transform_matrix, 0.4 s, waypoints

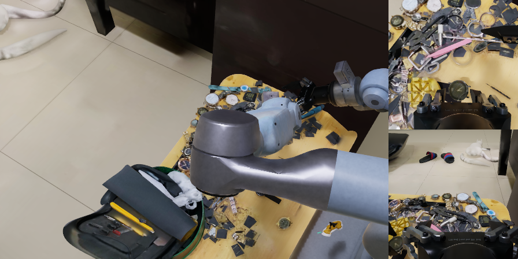R 423 -187 132, 81 16 -57, 17 -98 -4, 103. L 393 -44 71, 17 -24 -96, -84 -54 -1, 46. Camera 181 600 1149, 31 -46 -83, -83 -56 0
right matrix: 0.565 0.170 0.807 0.423 0.064 -0.985 0.163 -0.187 0.822 -0.040 -0.567 0.132; gripper: 0.103
left matrix: 0.517 -0.839 0.168 0.393 -0.805 -0.544 -0.238 -0.044 0.291 -0.012 -0.957 0.071; gripper: 0.046

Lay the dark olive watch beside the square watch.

left matrix: 0.522 -0.837 0.163 0.275 -0.803 -0.546 -0.239 -0.041 0.289 -0.006 -0.957 0.060; gripper: 0.002
